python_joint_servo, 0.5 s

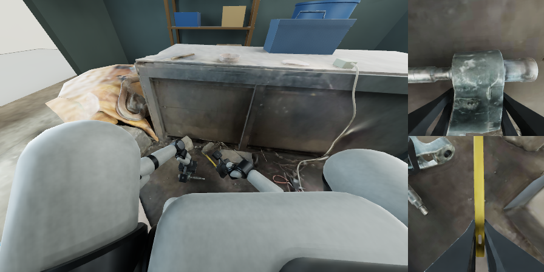R joints 10 32 -34 -118 5 50 -8, 424 -30 84, 43 40 -81, 68 -74 0, 10. L joints -22 29 -43 -77 -103 -62 -38, 427 154 38, -1 2 -100, 19 98 2, 56. Torso joints 19. Base. Camera 64 59 738, 70 -1 -71, -1 -100 0
right.servo_j([0.178, 0.555, -0.591, -2.058, 0.085, 0.875, -0.132])
right.gripper.move(0.010)
left.servo_j([-0.379, 0.505, -0.742, -1.353, -1.790, -1.086, -0.669])
left.gripper.move(0.056)
torso.move(0.019)
base.move(0.000, 0.000, 0.000)

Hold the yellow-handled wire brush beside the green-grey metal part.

right.servo_j([0.221, 0.637, -0.446, -2.200, 0.201, 1.003, -0.101])
right.gripper.move(0.000)
left.servo_j([-0.327, 0.470, -0.651, -1.357, -1.450, -0.886, -1.024])
left.gripper.move(0.015)
